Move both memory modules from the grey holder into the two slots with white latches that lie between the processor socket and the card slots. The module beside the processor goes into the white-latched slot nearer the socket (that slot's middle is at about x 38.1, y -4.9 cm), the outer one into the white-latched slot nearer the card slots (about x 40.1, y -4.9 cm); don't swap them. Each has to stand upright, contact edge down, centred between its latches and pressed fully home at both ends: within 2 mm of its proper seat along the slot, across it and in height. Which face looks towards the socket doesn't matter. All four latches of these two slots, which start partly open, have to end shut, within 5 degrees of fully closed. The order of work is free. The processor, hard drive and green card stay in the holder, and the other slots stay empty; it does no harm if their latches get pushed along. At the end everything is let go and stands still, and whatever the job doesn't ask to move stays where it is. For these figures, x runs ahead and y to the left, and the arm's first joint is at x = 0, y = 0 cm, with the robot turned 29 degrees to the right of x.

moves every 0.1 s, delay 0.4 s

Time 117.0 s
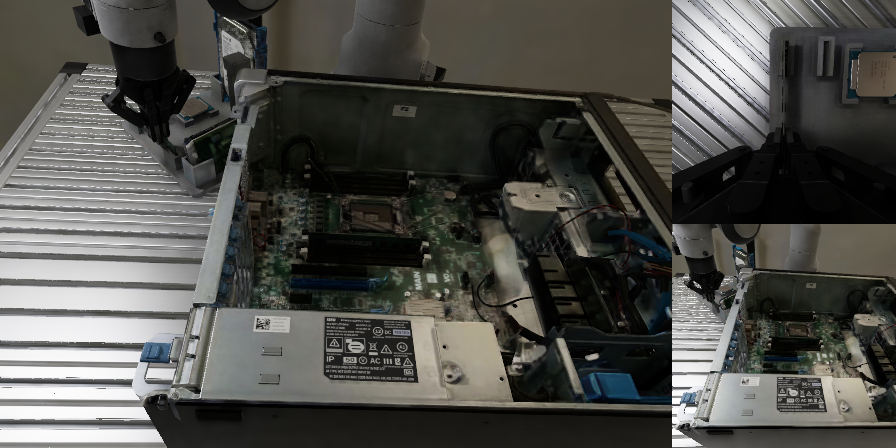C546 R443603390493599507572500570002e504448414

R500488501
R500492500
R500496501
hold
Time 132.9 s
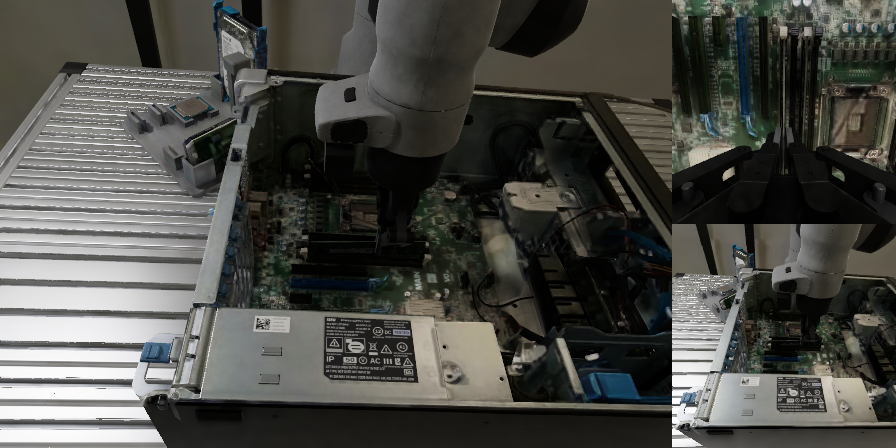C546 R523599339502600500499500600002e529447408

R496517499
R496517499
R496516499
R496516500
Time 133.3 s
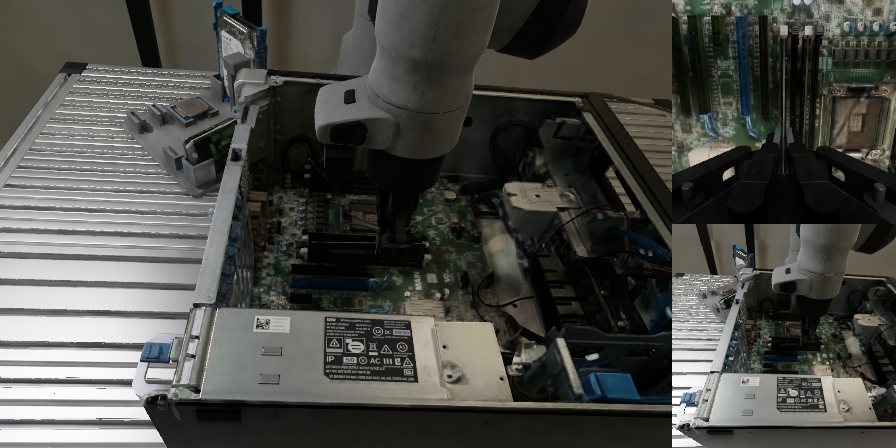C546 R523600338502600500499500600002e529447407

R496516500
R496516500
R496516500
R496516500
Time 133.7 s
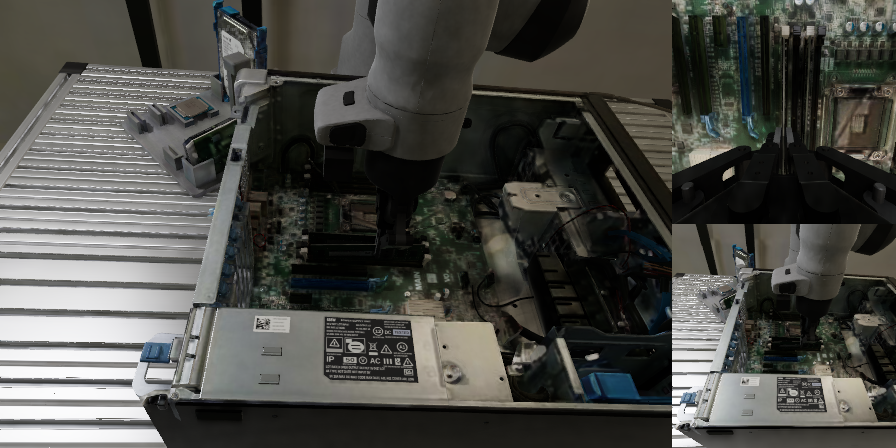C546 R523600338502600499499501600002e529447407

R496516500
R496516500
R496516500
R496516500
R496516500
R496516500
R497508500
R498501501
R498498501
R498495501
R497495501
R496494501
R494495501
R494496501
R495496501
R495497500
R495497500
R495497500
R495497500
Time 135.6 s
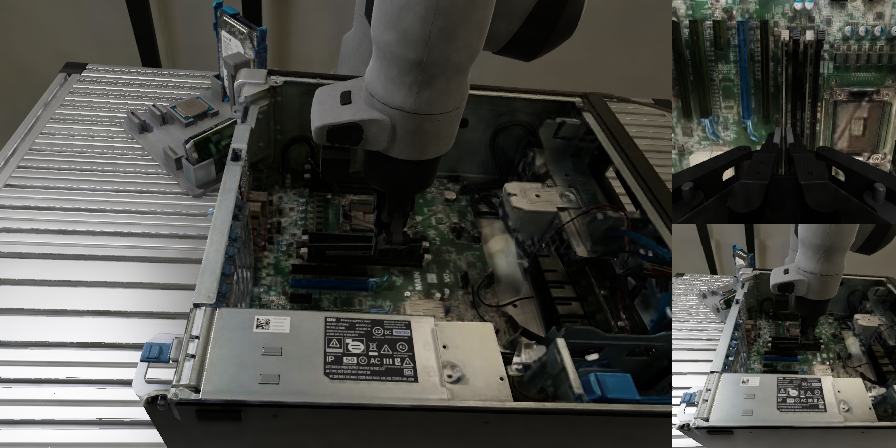C546 R522600338502600499499501600002e529447407

R495497500
R495497500
R495496500
R495497500
R495497500
R495497500
R495497500
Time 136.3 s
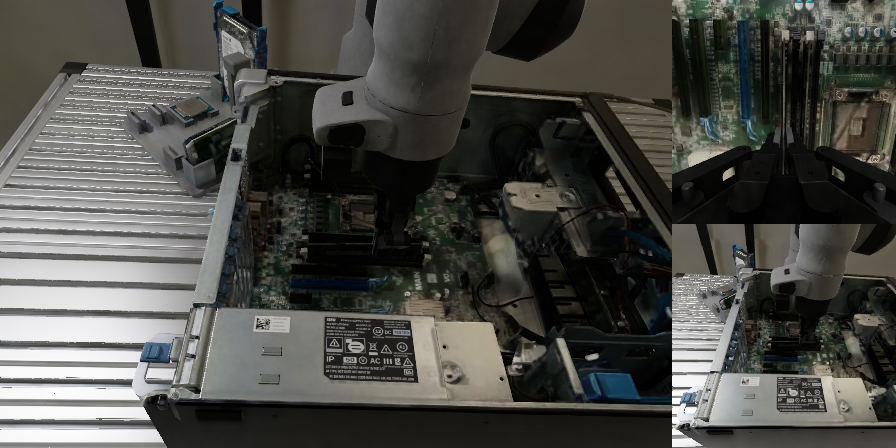C546 R522600338501600500498500600002e529447407

R495497500
R495497500
R495497500
R496498500
R496500500
R496501500
R496502500
R496504500
R496505500
R496506500
R496508500
R496509500
R497510500
R497512500
R498513500
R498515500
R499516500
R499516500
R499515500
R499514500
R499513500
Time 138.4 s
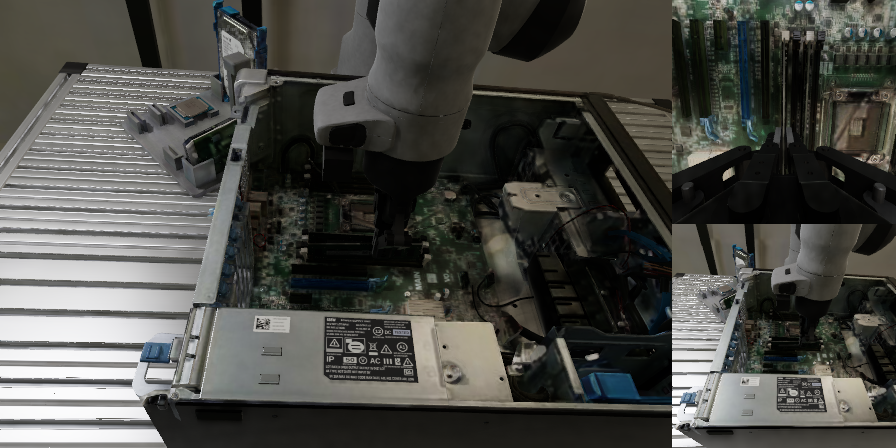C546 R522600338501600500498500600002e529447407

R499513500
R499512500
R498511500
R498510500
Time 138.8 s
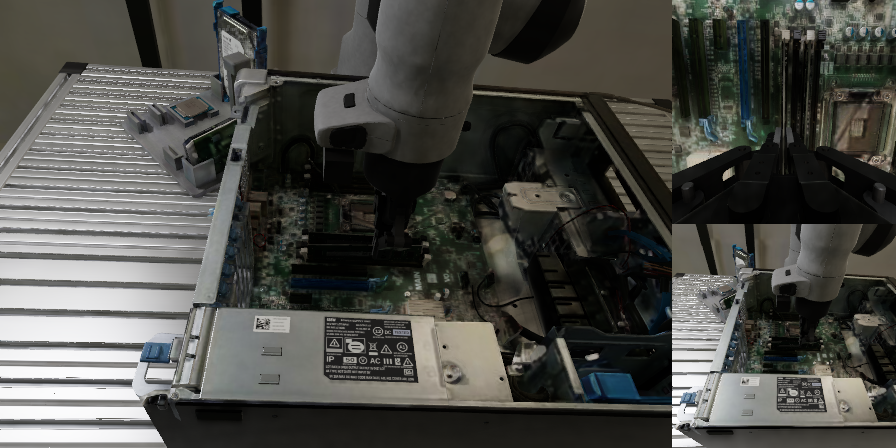C546 R522600338500600500498500600002e529448406

R498509500
R498509500
R498509500
R498509500
